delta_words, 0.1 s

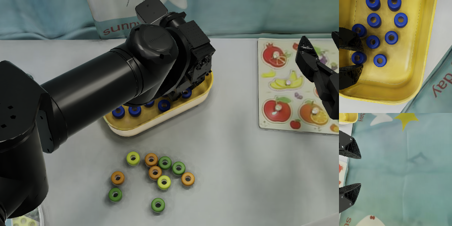R 261 633 392, -15 34 93, 99 0 16, 49. L 33 836 385, 2 99 13, 82 -9 57, 25. Camera 859, 0 93 37, 100 0 0

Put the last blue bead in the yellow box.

R right 0 tipaway 0 open 1 L down 1 tipaway 0 close 9
